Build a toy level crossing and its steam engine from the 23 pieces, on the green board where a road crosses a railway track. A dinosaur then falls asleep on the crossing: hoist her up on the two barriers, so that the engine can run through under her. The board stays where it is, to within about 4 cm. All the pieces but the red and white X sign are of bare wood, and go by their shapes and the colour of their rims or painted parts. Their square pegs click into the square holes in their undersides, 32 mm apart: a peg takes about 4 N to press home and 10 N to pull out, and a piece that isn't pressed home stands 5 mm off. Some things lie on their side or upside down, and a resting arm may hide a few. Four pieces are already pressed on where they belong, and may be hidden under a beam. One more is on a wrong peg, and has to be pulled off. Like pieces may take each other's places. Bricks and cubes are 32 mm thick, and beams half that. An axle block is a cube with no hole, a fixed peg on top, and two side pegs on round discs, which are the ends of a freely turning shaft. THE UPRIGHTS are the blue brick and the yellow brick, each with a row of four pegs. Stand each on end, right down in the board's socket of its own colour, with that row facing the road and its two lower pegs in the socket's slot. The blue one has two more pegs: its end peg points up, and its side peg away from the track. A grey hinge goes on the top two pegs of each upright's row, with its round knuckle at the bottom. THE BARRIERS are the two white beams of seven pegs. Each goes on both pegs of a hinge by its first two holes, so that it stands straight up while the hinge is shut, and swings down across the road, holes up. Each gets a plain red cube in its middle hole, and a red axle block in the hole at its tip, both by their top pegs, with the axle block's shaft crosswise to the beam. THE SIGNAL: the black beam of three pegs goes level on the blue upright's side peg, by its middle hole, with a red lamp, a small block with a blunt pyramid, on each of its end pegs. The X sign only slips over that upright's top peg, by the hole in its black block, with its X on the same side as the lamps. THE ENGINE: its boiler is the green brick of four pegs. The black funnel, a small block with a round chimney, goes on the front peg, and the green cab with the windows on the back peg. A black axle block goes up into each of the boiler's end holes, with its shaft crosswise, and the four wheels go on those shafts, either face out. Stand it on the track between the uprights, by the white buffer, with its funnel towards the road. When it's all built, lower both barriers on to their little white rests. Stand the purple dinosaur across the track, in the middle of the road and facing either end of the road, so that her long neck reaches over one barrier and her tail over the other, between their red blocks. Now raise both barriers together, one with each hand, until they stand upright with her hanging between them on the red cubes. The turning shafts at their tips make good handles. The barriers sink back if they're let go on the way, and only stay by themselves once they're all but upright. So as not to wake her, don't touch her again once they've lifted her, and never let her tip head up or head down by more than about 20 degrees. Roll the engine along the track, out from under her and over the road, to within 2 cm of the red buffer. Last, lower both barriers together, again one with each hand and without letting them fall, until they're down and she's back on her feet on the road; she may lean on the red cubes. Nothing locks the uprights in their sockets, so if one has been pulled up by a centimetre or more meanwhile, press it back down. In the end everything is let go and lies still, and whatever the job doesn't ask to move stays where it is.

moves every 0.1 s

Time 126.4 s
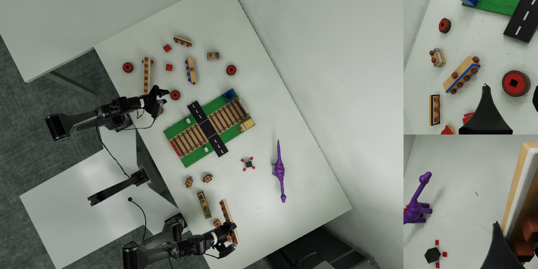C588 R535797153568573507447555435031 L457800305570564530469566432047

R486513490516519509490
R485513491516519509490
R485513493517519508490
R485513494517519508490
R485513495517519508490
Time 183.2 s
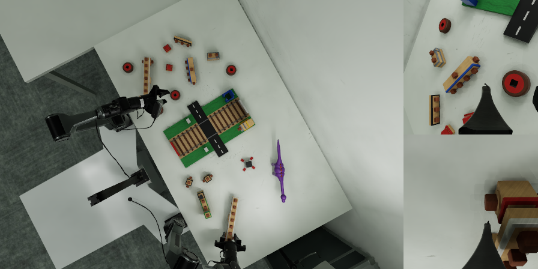C588 R534823137505594535401500515049 L457800305570564530469566432047

R500495495
R501496497500501500460
R501496497500501500460
R501496497500501500466
R500496498500501500470
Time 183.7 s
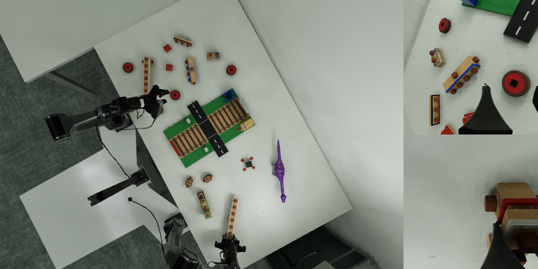C588 R534823136505594534401500515031 L457800305570564530469566432047

R500497498500501500470
R500497499500501500470
R501498499
hold
hold
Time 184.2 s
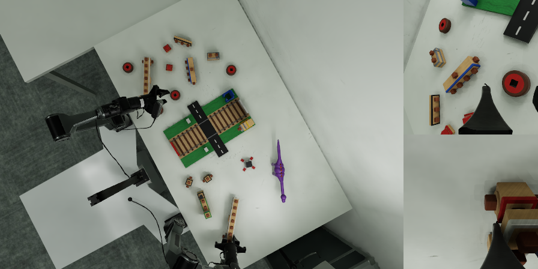C588 R534822135505594534401499516031 L457800305570564530469566432047

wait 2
R500503500501499499490
R499507501503499499490
R499510501504499500490
R498512502505499500490
R498511503504500501490
R498510503
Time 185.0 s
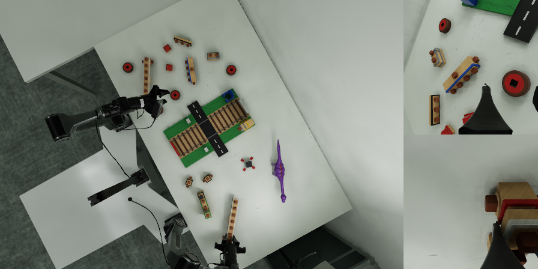C588 R534823135506593537401500515031 L457800305570564530469566432047

R497511503
R497511503500500502490
R497511503498500502490
R497511504497500502490
R497511503495500503490
R496511503498500502490
R496510503501500502490
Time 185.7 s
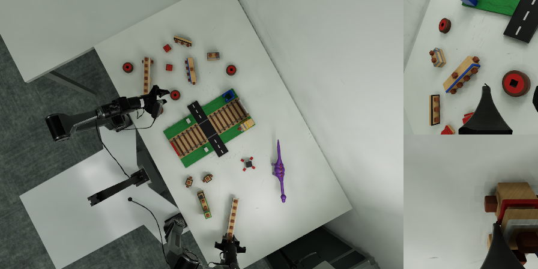C588 R534823135505594534401500516031 L457800305570564530469566432047

R496510503503499501490
R496510503505499501490
R496510503506499501490
R497509503507500501490
R497509503507500501490
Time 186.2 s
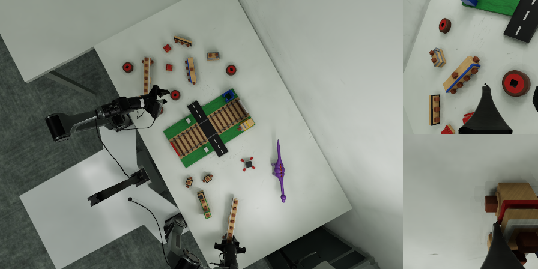C588 R534824135507592539401501515031 L457800305570564530469566432047

R497509503507500501490
R497509503506500501490
R497509503505500502490
R497510503501500502490
R497510503499500503490
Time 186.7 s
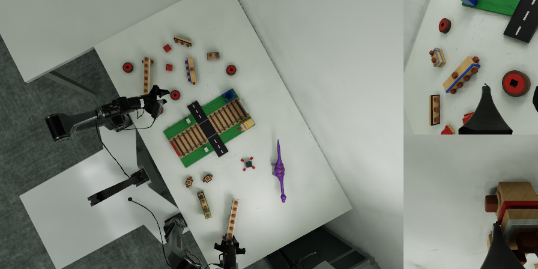C588 R534824135507590543401501515031 L457800305570564530469566432047

R497510503497500503490
R497510503495500503490
R497510503496500503490
R497510503498500502490
R496510503
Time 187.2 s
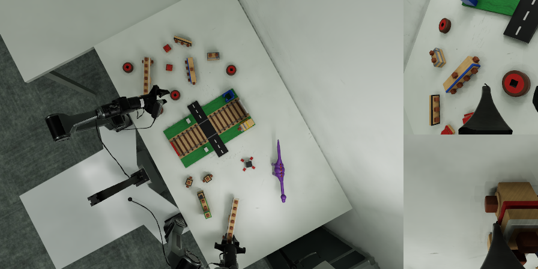C588 R534824135506592540401500516031 L457800305570564530469566432047

R496510503
R496509503
R497509503
R497509503
R497509503
R497509503
R496509503
R497508503
R497508503
R497508503
R497508503
R497508503
R497507503
R497507503
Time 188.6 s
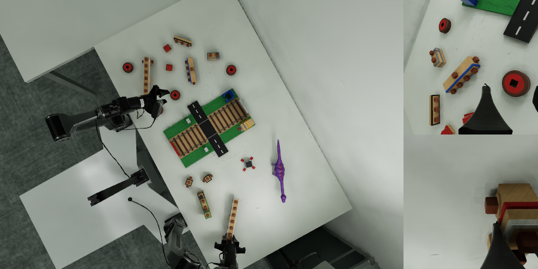C588 R534824135507592539401501516031 L457800305570564530469566432047

R497507503
R497507503
R497507503
R497507503
R497507503
R497507503
R497502504
R498498504
R499494504
R500490503501500500490
R500491503
R500491503
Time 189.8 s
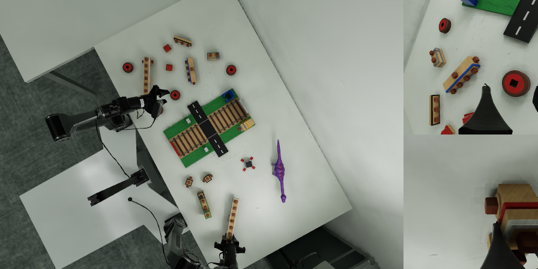C588 R533824135506592539401499516031 L457800305570564530469566432047

R501493502
R501493501
R501493501
R501493501
R502495501
R502496500
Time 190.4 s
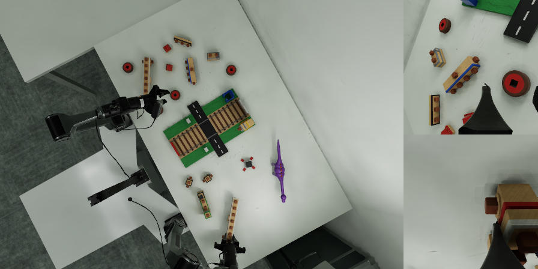C588 R533822136506592539401500516031 L457800305570564530469566432047

R501498500
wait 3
R501503499
R500506498
R501508497
R501511497
R501510498
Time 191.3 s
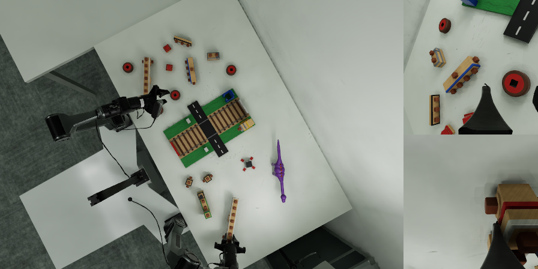C588 R534823136506592539401500515031 L457800305570564530469566432047

R501508498
R500506499501501499517
R500506499501501500517
R500506499501501500515
R499505499
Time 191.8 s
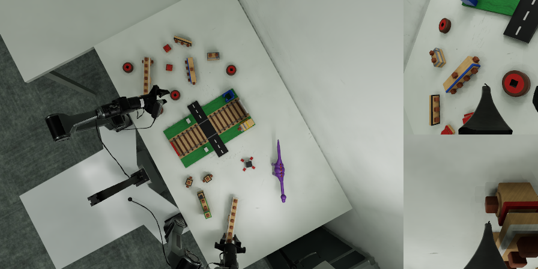C588 R534824135506592540401500515047 L457800305570564530469566432047

R499504499
R500502499
hold
R499489495
R497477491
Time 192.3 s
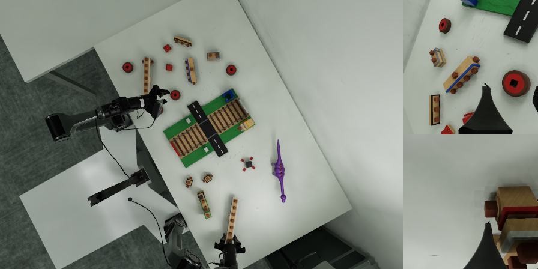C588 R534824135507591540401500516048 L457800305570564530469566432047

R497470489
R497469489
R502471495496498499500
R507473500492497498500
R507474516490495498500
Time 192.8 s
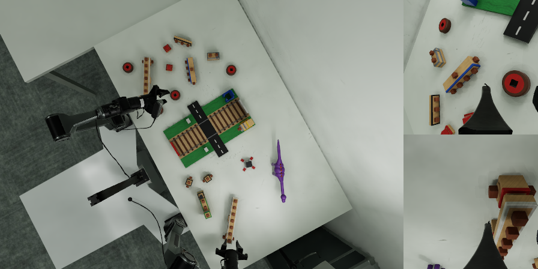C588 R535814132509593537401504515048 L457800305570564530469566432047

R505476529489492499500
R502481529491493500500
R497484531492493500508
R493486533492492500508
R490487538491491500500
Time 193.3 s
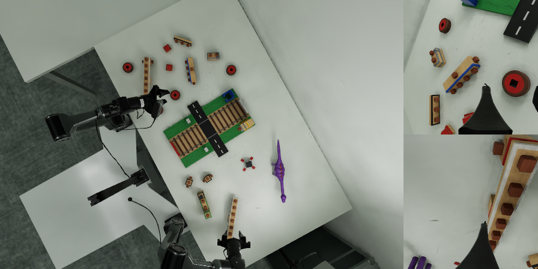C588 R536807146506596527400506503055 L457800305570564530469566432047

R491491526494494500500
R488493525494494500500
R484494528493493499500
R480494535492491499500
R486495524494494499500
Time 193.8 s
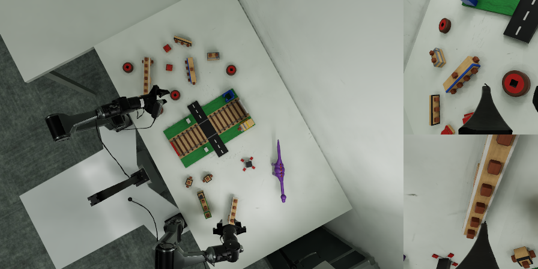C588 R530805160503598521400505491055 L457800305570564530469566432047

R484497522494494498500
R479499524493493497500
R474500529493491497500
R482499519494494497500
R480503516495494497500
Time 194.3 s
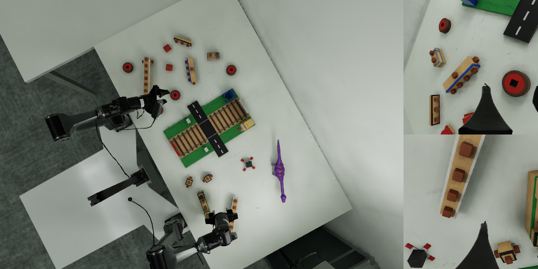C588 R521806170502599514402505480055 L457800305570564530469566432047

R475507516494493497500
R469510519493491497500
R479506512495494497500
R482510505495495498500
R483513501496495498500
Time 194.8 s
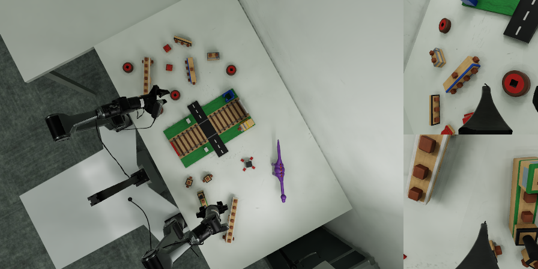C588 R511810175502600507405504470055 L457800305570564530469566432047

R481516501495495499500
R484513500496496499500
R491508500497497498500
R494506498498498498500
R496506497498499499500
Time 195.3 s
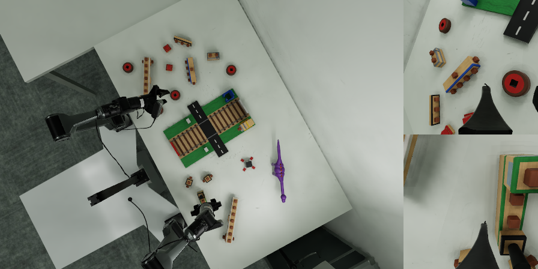C588 R504815175500600503406501466055 L457800305570564530469566432047

R496506496
R496506496498499500500
R497506496
R497506496498499500500
R497506496
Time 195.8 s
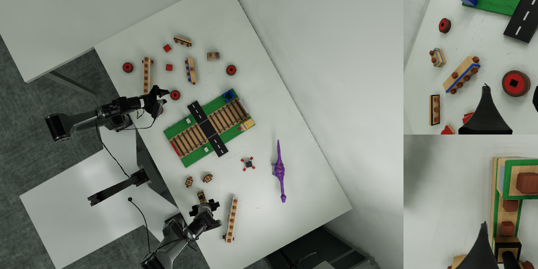C588 R502818174499600502406500466055 L457800305570564530469566432047

R498505497
R499503498
hold
hold
hold
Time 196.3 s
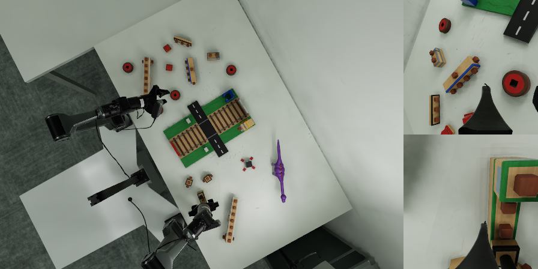C588 R502819174499600502406499466055 L457800305570564530469566432047

hold
hold
hold
hold
hold
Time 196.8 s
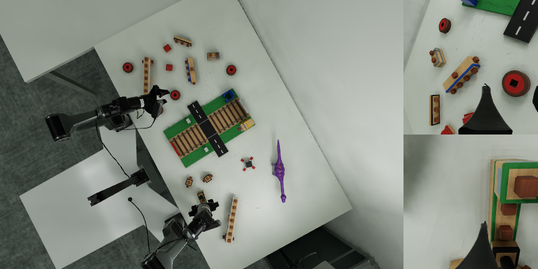C588 R502819174499600501406500465055 L457800305570564530469566432047

hold
R501503500
R502505499
R503512499
R504518498499499500500
R504520499
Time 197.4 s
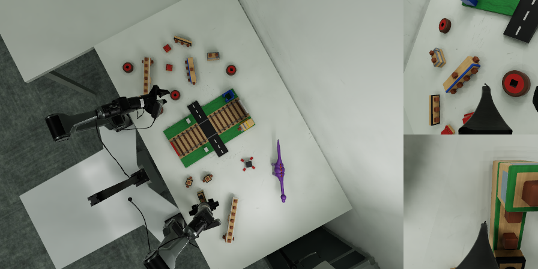C588 R502823173499600500406499465055 L457800305570564530469566432047

R503519500
R502516500
R502514500
R502512500
R501510500
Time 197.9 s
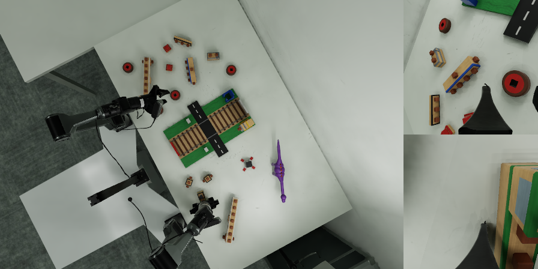C588 R503830173499600500406499465055 L457800305570564530469566432047

R501506499
R501503499
hold
hold
R501500499499500500460
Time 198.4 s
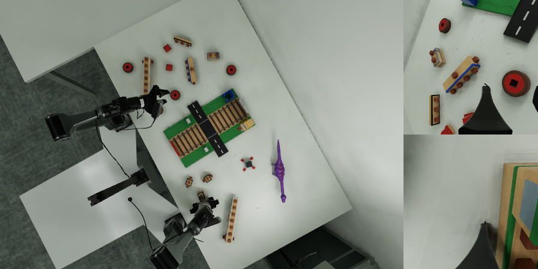C588 R503831173500600500407500464048 L457800305570564530469566432047

R500500499499500500460
R500500499500500500460
R500500500500500500470
R500500500500500500470
R500500500500501500470
R500489500
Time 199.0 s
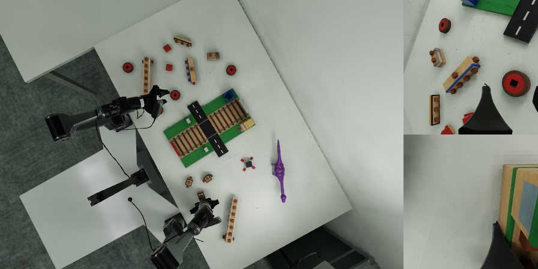C588 R503831173500600500407499464031 L457800305570564530469566432047

R500478500
R502465508502498499490
R502457516505495499490
R502457529509490498490
R500460540513485497490
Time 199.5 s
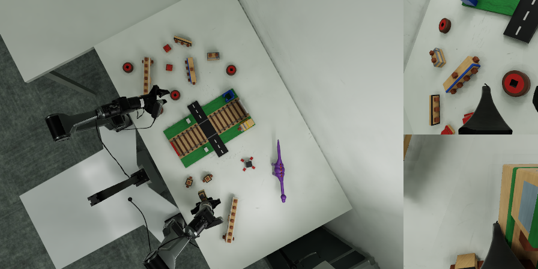C588 R505818178502600505409504459031 L457800305570564530469566432047

R497470540514485497490
R496479534512487497490
R495486527510490498490
R497488524508492498490
R499489519507494498490
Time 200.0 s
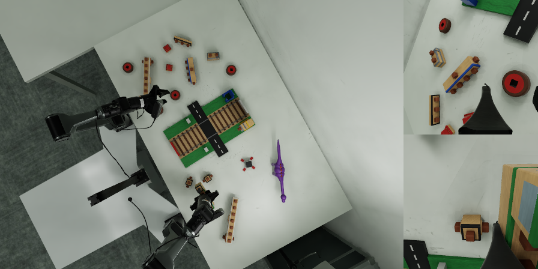C588 R503813188502599516416510446031 L457800305570564530469566432047

R500493517507496498490
R500498514506496498490
R500500514506497498490
R499503512505497499490
R498505511504497499490
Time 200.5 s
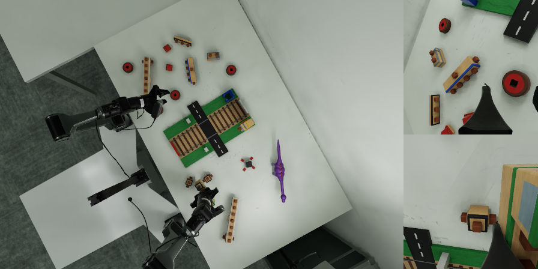C588 R503813192503598521419515444031 L457800305570564530469566432047

R498504510503497499490
R498502508503498499490
R499500506
R498499505
R499498505
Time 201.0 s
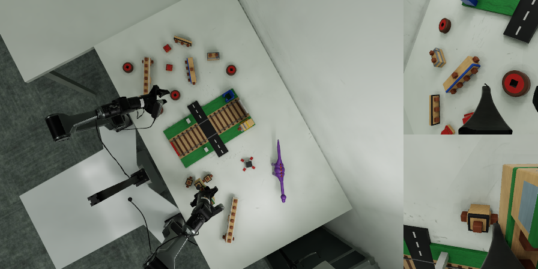C588 R503815193504597522419516443031 L457800305570564530469566432047

R499498505
R499497505
R499498504
R500498503
R500498502
